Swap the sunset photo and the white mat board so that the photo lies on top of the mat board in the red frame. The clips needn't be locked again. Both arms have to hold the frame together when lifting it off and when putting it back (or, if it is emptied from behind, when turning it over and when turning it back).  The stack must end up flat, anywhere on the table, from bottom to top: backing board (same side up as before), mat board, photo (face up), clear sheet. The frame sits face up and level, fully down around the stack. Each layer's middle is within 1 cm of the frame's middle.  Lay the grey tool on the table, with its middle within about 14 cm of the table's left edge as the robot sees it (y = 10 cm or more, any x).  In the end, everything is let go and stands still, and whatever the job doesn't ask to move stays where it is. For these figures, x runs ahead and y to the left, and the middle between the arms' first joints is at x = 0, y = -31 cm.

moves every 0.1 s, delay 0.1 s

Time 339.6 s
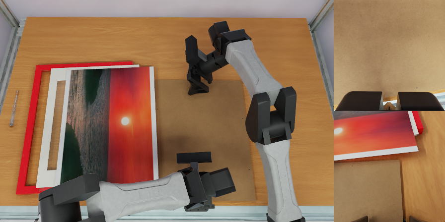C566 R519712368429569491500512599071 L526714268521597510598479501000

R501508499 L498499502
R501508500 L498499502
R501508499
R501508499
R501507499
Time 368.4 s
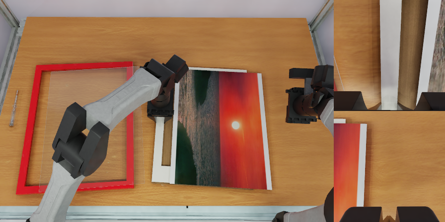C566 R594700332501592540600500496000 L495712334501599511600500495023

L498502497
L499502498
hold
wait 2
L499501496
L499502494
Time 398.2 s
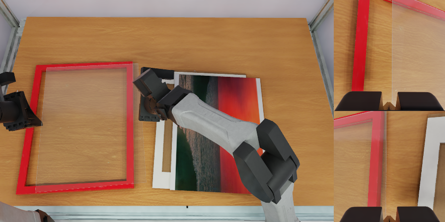C566 R482704335465585540594534509000 L405700328530585543592463509000

R511452501504498510500 L535481505502502497500
R520462498503498509500 L544488504500502496500
R528474490501498508500 L551492502500502495500
R520485486499497507500 L543498498498501494500
R521493484497497506500 L544501498498501494500
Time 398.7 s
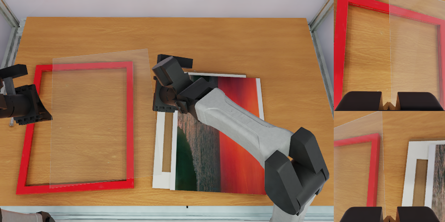C566 R493692339464581547593536509000 L416694330529585545594465506000

R523496482497496506500 L546501500499502495500
R523496481497497506500 L546500501500502495500
R525494483497497506500 L547497502501502494500
R526494483498497507500 L548497502501502494500
R523495483497496507500 L545497502501502494500
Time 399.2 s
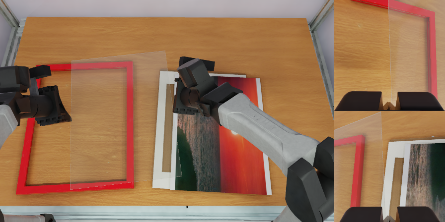C566 R507692337465581548593536507000 L430695330529586542594465505000

R525497482497496506500 L547497502501502495500
R526498481497496506500 L548497503501502495500
R523499481497496506500 L545496504502502495500
R525499481497496507500 L546495505502501495500
R526500481496496507500 L548496505501501495500
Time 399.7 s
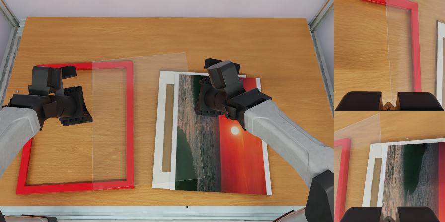C566 R523692336467580550593535505000 L446695329531586541594465502000

R523501480496496506500 L545496506501501495500
R524503480496496506500 L546496509502501495500
R526506477494495506500 L547497513503501495500
R524508477494496506500 L545495515503501496500
R525508477494496506500 L546492517504501496500
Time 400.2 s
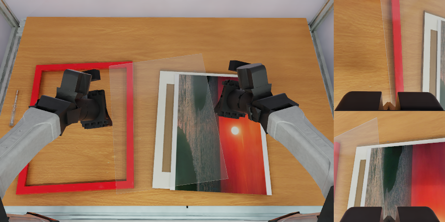C566 R538692336468580551593536503000 L461697326533587538594465500000

R528508475494496505500 L548488522506500496500
R525508475494496505500 L545486524507500496500
R526510475493496505500 L547488526507499496500
R528513473492496506500 L548490527507499496500
R525514473492496506500 L545490527507498497500
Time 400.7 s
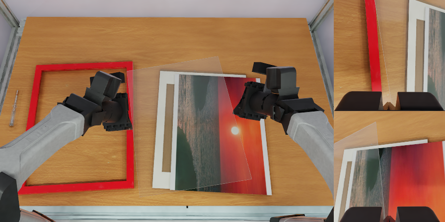C566 R553692335469579552593536501000 L476698324534588534593465497000

R525513473493496505500 L547491527507498497500
R527511473493496505500 L548492528508498498500
R523510473493496506500 L545492527508498497500
R524511474494497506500 L547492526508498497500
R525511475495497506500 L548491528508498497500
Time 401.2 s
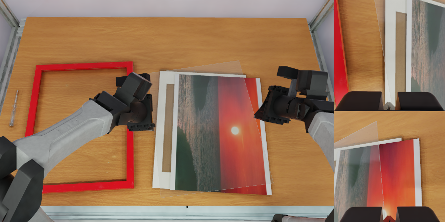C566 R568694332469580551593536498000 L491701324535588531593465495000

R522512475494498506500 L545490528509498497500
R516520476493497507500 L539495526509497497500
R508525479492496507500 L532499525509496497500
R502527479491496507500 L526499526509496497500
R500527479491497507500 L523499527510496497500
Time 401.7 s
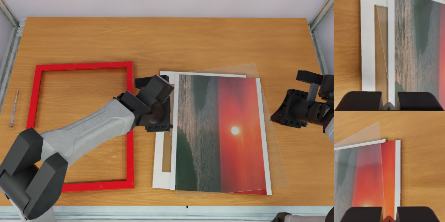C566 R580696331469580552593537499000 L503704324535589529593465494000

R499526479492498507500 L523496530511496497500
R499527478491499507500 L522496530511497497500
R498528475490500507500 L521496529510497497500
R496527474490500507500 L519494529510497497500
R496523475490500506500 L515489530511496497500
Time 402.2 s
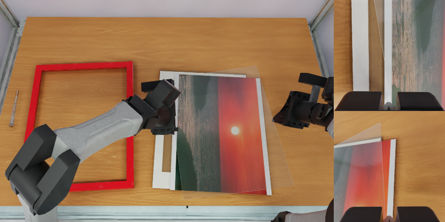C566 R583699332468579552593537501000 L506708323535589529594465495000

R497518476491501504500 L512484531512496497500
R498515477492501503500 L509481532513496498500
R498515477492502503500 L509481533513496498500
R498515478492502503500 L509481533513496498500
R498515477492502503500 L509481533513496498500
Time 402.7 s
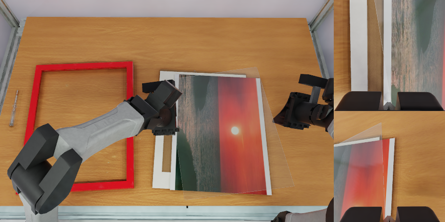C566 R584700332467579552593537502000 L507708323535589529594465495000

R497515477492502503500 L509481532513496498500
R497515477491502503500 L509482532513496498500
R497515476491502503500 L508482532513496498500
R497512480493501503500 L508484527511497498500
R494507487495500503500 L506489518507498498500
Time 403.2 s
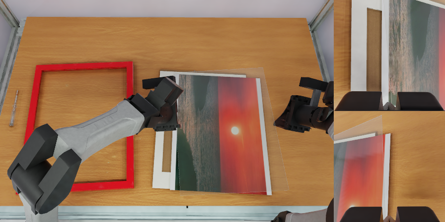C566 R585702329469581550593537499000 L508706328534587535594466495000

R492504490497499504500 L505493512504499498500
R492503491497500504500 L504494510503500498500
R492503491497500504500 L505494510503500498500
R493501494498500504500 L505496507503501498500
R494500495498500503500 L505497505502501498500
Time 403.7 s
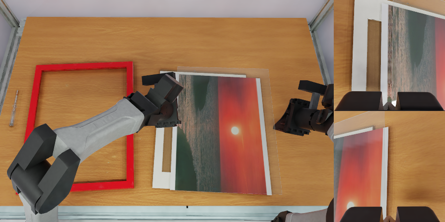C566 R585704327469582548593537498000 L508704330533586539594466495000

R493500495498500503500 L505498504
R493500495499500503500 L504498503
R493500496499500503500 L505498503
R493500495498499504500 L504498503
R493499496499499504500 L505498503
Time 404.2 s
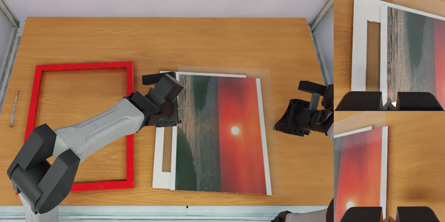C566 R585704327469582548593537497000 L508704331533586539594466495000

R493499497499499503500 L505498503
R493499497499499503500 L504498503
R493499497499499503500 L504498503
R494499497499499503500 L505498503
R494499497499499503500 L505498503
R494499497499499503500 L504498503
R492502497500499504500 L509500500501501496500
R491505496500498504500 L513501496501502495500
R489505495500498505500 L511502494500502496500
R487507493499498506500 L508509490498502497500
R486508493499497506500 L507513488497502498500
R486507493499497507500 L507514487497502498500
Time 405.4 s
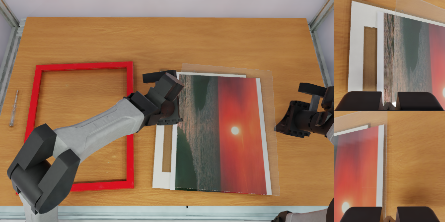C566 R586706326471583548594535496000 L509703333535583543593464494000

R485507495499497507500 L506517486496502498500
R485508496500497507500 L506519485496502499500
R485508496499497507500 L505519485495502499500
R486507496499497507500 L503520484495502500500
R489506496498497506500 L500521484494502501500
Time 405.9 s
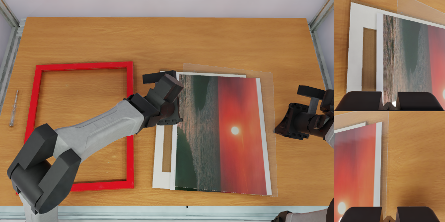C566 R586708326472582549594534496000 L510704333536582544593463493000

R489505496498497506500 L500520484494502502500
R489504496499497506500 L501519484494502501500
R489503497499498506500 L501519485494502501500
R488503496499498506500 L501519484494502501500
R489503496499498506500 L501519484494502501500
R489503497499498506500 L501519484494502501500
R489503497499498506500 L501519484494502501500
R489503497499498506500 L501519484494502501500
R489503497499498506500 L501519484494502501500
R489503497499498506500 L501519484494502501500
R489503497499498506500 L501519484494502501500
R489503497499498506500 L501519484494502501500
R489503497499498506500 L501519484494502501500
R500500500500500500500 L500500500500500500500
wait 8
R494501499499499502500 L504508495497501499500
R490501497498498504500 L507514491494502498500
R489501497498498504500 L508514491493502498500
R489504497497498505500 L507518488491502498500
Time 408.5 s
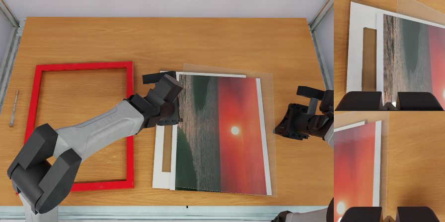C566 R586709326472583548594534496000 L510705333536582544593463493000

R487506496496498505500 L506519486489502498500
R487508495496498505500 L505517485489502497500
R486508495495498505500 L505515486489501497500
R486509495495498505500 L504513488490501497500
R486507496496498505500 L504511490491500497500
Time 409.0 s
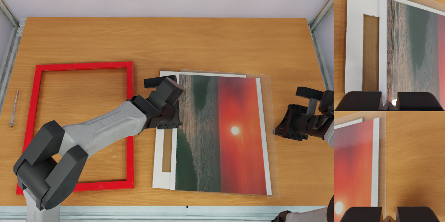C566 R586710325472584547594534495000 L510709330536585538593463495000

R487505496497498505500 L504508493493500497500
R489501498499499504500 L503502494495500497500
R491498499500499502500 L502497495496500497500
R491498499 L503498495496500497500
R491498499 L503498495496500497500
R491498499 L503498495496500497500
R491498499 L503498495497500497500
R491498499 L503498496497501497500
R491498499 L502498495497501497500
R491498499 L502498496497501497500
R491498499 L502498495496501497500
R491498499 L502498495497501497500
R491498499500499503500 L503498496497500497500
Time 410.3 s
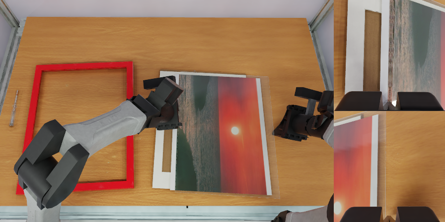C566 R586711325472584546594534495000 L510710330536586536593463496000

R491498499500499503500 L502498496497500498500
R491498499500499503500 L502498496497500498500
R491498499500499503500 L502498496497500497500
R491502500499499504500 L505503497498501498500
R491506500498499504500 L508508498
R491506500498499505500 L508508498
R491507500498499505500 L507511498
R490507500498499505500 L506514497497501499500
R491504501499499504500 L506511498
R491501500500499504500 L505508498498501499500
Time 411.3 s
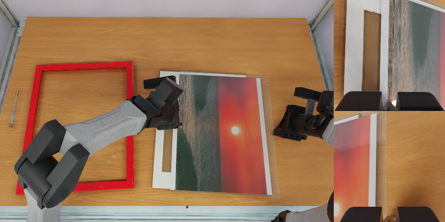C566 R587712325472584546594534495000 L510710330537586536592462496000

R491499501500499504500 L505505498
R492498501501499503500 L505502498499501498500
R493497501501499503500 L505500499
R492497501501499503500 L505500499
R492497501501499503500 L504500499
R492497501501499503500 L505500499
R492497501501499503500 L505500499
R492497501501499503500 L505500499
R492497501501499503500 L505500499
R492497501501499503500 L505500499
R492497501501499503500 L505500499
R492497501501499503500 L505500499
R492497501501499503500 L505500499
R492497501501499503500 L504500499
R492497501501499503500 L505500499
R492497501501499503500 L505500499
R498499500501499502500 L501500499
R503500500501500501500 L498499499498500499500
R502500499 L498500499
R506499499502500501500 L495500500
R509500499 L491500501497500500500
R509500500 L490500501
